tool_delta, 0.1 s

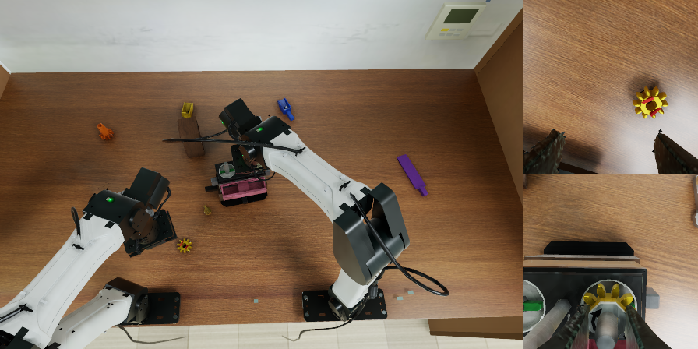R -12 726 379, -8 94 33, 98 1 21, 23. L -240 772 193, -3 100 6, 91 0 41, 60. Camera 878, 1 90 43, 100 -2 0

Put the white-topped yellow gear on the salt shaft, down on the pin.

R500500500500500500477 L500500500500500500501
